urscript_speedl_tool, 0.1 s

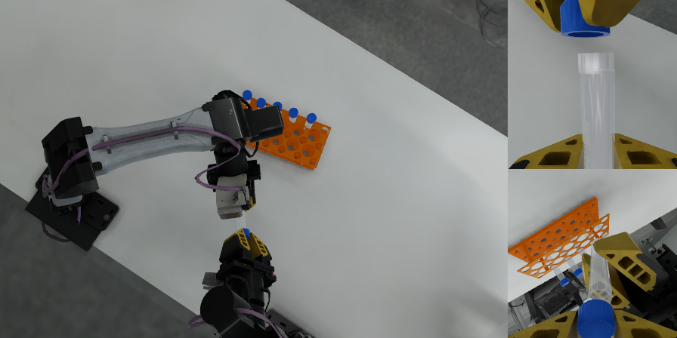R -16 766 -59, -5 59 80, -77 -54 35, 20. L -26 814 -1, 14 60 -79, -99 6 -13, 13. Camera 971, 0 100 9, 100 0 0

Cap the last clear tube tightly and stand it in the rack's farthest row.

speedl(in_tool([0.000, 0.000, 0.000, 0.00, 0.00, 0.00]), a=5) # right
rq_move(233) # right
speedl(in_tool([0.000, 0.000, 0.000, 0.00, 0.00, 0.00]), a=5) # left
rq_move(255) # left
